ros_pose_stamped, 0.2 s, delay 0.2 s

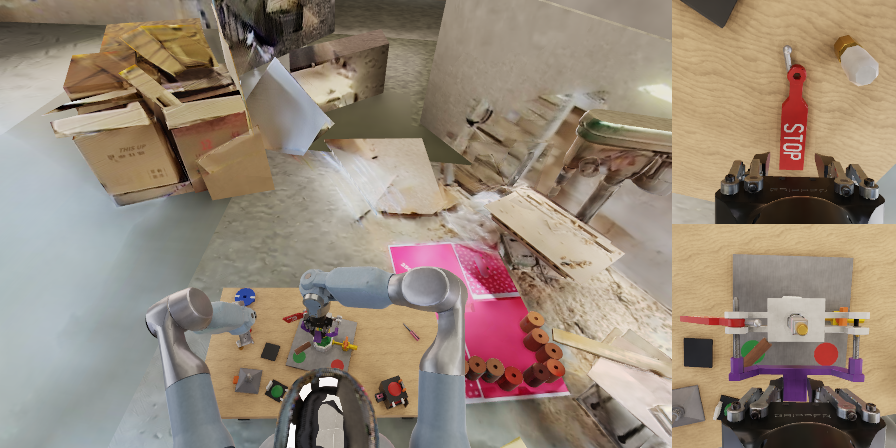R 438 29 564, -5 0 -100, -21 -98 1, 26. L 603 339 373, 47 15 -87, -32 95 -1, 50. Camera -59 1 1676, 68 -3 -74, -1 -100 2
right_pose: {position: {x: 0.4382, y: 0.0290, z: 0.5637}, orientation: {x: 0.994, y: -0.107, z: -0.023, w: 0.000}}
right_gripper: {position: 0.0260}
left_pose: {position: {x: 0.6028, y: 0.3390, z: 0.3732}, orientation: {x: -0.160, y: 0.953, z: 0.039, w: 0.254}}
left_gripper: {position: 0.0496}

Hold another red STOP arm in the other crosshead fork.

right_pose: {position: {x: 0.4384, y: 0.0288, z: 0.5635}, orientation: {x: 0.994, y: -0.107, z: -0.023, w: 0.001}}
right_gripper: {position: 0.0077}
left_pose: {position: {x: 0.6062, y: 0.3396, z: 0.3648}, orientation: {x: -0.160, y: 0.953, z: 0.036, w: 0.253}}
left_gripper: {position: 0.0459}
